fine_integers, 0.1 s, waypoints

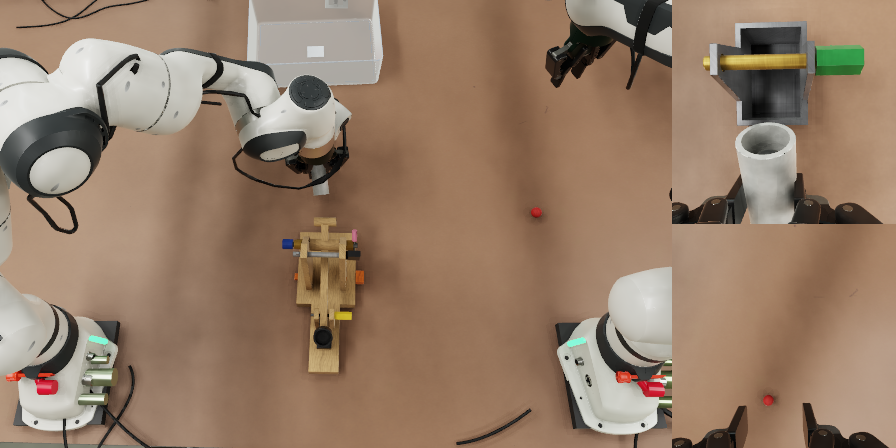R 445 -431 332, 0 -1 -100, 44 -90 1, 44. L 399 39 61, 10 0 -99, 12 -99 2, 36. Camera -239 -15 1154, 42 1 -91, 0 -100 -1
44539,-43149,33225,30556,7012,14,4391,39863,3856,6118,31211,1955,1635,3591

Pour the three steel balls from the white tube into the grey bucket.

44463,-43195,33267,30549,7024,-40,4432,41220,3937,7085,30918,1872,-3681,0
